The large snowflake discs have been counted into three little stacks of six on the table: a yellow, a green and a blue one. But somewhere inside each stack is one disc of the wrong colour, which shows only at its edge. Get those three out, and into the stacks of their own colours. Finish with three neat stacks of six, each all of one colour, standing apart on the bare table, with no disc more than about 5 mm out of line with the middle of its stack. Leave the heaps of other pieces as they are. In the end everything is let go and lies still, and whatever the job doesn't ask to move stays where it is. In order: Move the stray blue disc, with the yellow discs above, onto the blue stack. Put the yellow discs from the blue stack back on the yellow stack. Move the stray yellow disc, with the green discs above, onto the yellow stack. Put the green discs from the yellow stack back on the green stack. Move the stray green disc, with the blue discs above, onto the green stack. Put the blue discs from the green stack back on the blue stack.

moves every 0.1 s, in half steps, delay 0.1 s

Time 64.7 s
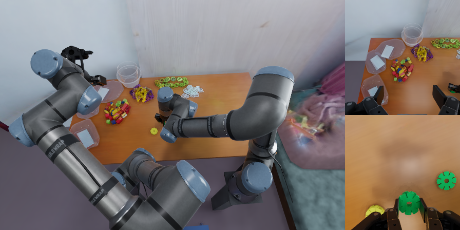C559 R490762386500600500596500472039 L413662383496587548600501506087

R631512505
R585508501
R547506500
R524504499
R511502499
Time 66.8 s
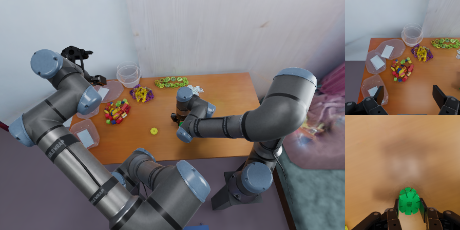C559 R510765387500600500596500472039 L413662383496587548600501506087

R500528500
R500516500
R502508499
R502504499
hold
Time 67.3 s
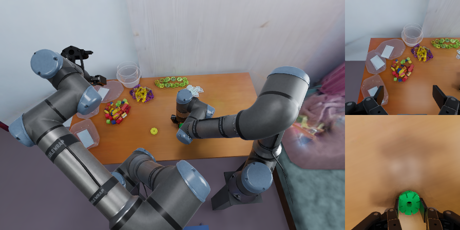C559 R510769387500600500596500472039 L413662383496587548600501506087

hold
hold
R500500500500500500514
R500498500500500500513
R498498501500500500513
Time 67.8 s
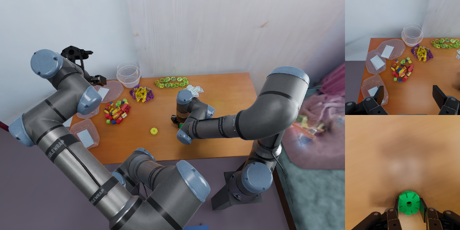C559 R510769387500600500596500472039 L413662383496587548600501506087

R498498501500500500513
R498472501500500500508
R498448501
R498448501
R500458500
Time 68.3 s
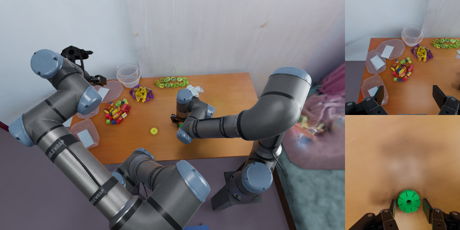C559 R510767387500600500596500472052 L413662383496587548600501506087

R500474500
R500486500
R500494500
hold
hold
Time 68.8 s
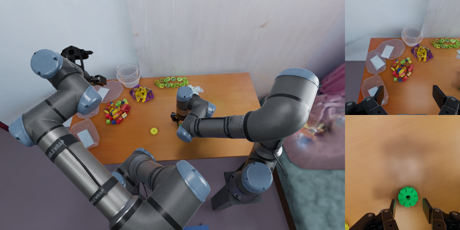C559 R510763387500600500596500472052 L413662383496587548600501506087

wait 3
R549494505
R659486503
R765484487
R742486485
R730494471
R656498473
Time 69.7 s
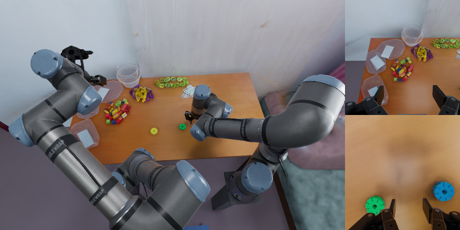C559 R533761387499600500596501472052 L413662383496587548600501506087

R599502479
R556502486
R527502491
R513502496
R507502497
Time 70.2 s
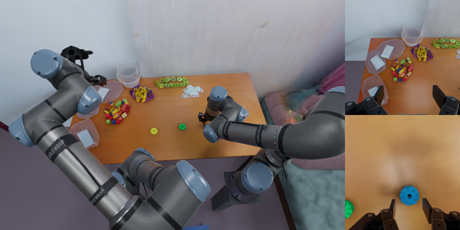C559 R548760384499600500596501472052 L413662383496587548600501506087

R504502498
hold
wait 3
R498518501
R496552502
R496568502
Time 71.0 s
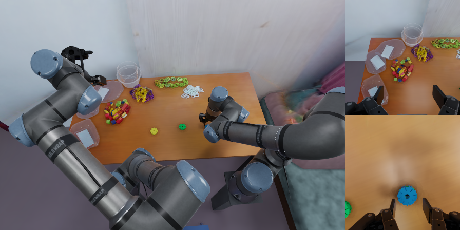C559 R549761384500600500596500472052 L413662383496587548600501506087

R496560500
R497542499
R497524499
R500512500
R500506500
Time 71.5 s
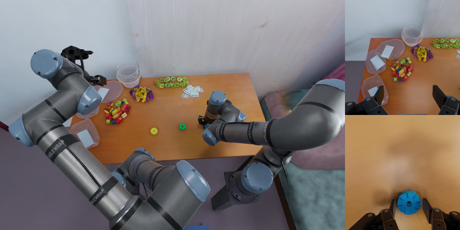C559 R549769384500600500596500472052 L413662383496587548600501506087

hold
hold
hold
hold
hold
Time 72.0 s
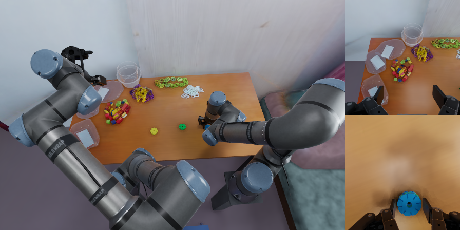C559 R549769384500600500596500472052 L413662383496587548600501506087

R500496500
R500492500
R500490500
R498490501
R498492501
R498496501
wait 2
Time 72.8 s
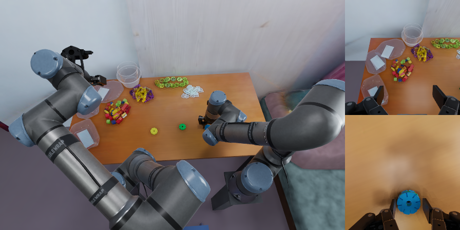C559 R549768384500600500596500472052 L413662383496587548600501506087

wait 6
R500502500
R500506500
R500508500
R500508500
R502506499
R502504499
hold
hold
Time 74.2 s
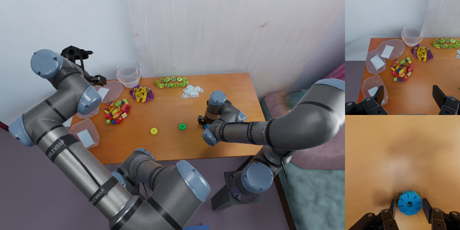C559 R548769384499600500596501472052 L413662383496587548600501506087

R502500499
R500494500
R500492500
R500492500
R499492503
R499494503
R499496503
hold
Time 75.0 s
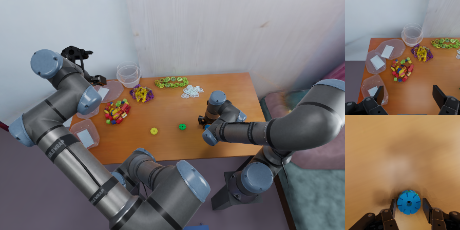C559 R549768384500600500596500472052 L413662383496587548600501506087

hold
hold
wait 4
R500500500500490500488
R500500500500482500488
R500500500500458500488
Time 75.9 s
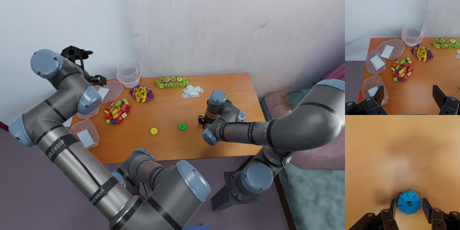C559 R549768384500600500596500473052 L413662383496587548600501506087

R500500500500438500490
R500500500500422500500
R500500500499410498500
R500500500499410498500
R500500500500412500500
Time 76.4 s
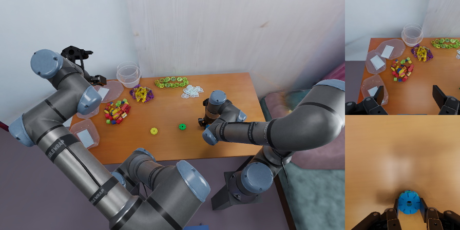C559 R549768384500600500600500504040 L413662383496587548600501506087

R500500500500432500494
R500502500500452500494
R500502500500470500494
R500502500500482500490
R500496500500490500490
